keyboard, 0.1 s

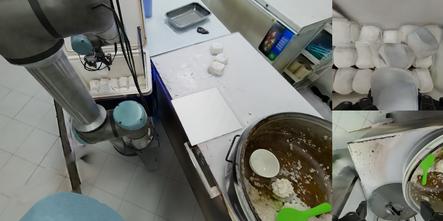R 397 325 -284, 47 88 10, -24 2 97, 88. L -362 704 661, 1 100 -1, -99 1 -11, 59. Camera 1009, 0 88 48, 100 0 0

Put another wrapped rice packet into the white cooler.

L> a14 f17 s3 x40
